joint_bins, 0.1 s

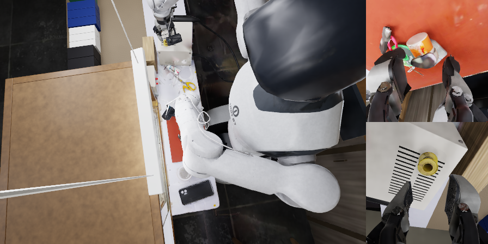R joints 80 -43 -116 -101 -75 -40 -20, 300 -524 219, 0 0 -100, 97 22 0, 42. L joints 172 115 -135 -74 -52 43 -40, 260 -75 51, 3 17 -98, -62 -77 -15, 41. Camera 318 149 1094, -4 -24 -97, -99 16 0

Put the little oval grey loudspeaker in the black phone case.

128 128 128 128 128 128 128 90 128 128 128 128 128 128 128 76
